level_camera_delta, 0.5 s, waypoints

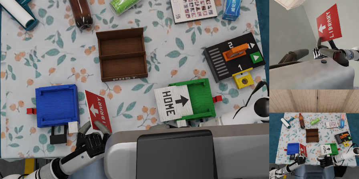R 36 894 56, -86 -36 35, -49 78 -39, 23, tips -9 79 127, -7 126 133, -14 92 79, -32 91 75, -51 96 71. L -105 856 83, 11 6 99, 90 -42 -7, 3, tips -4 82 131, -2 112 137, 8 87 85, 26 89 81, 44 95 78. Camera 1102, 0 98 19, 100 0 0

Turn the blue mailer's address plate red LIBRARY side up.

R440499495501499501497t500500500i500500500 L482475474509497476497t500500500i500500500r500500500
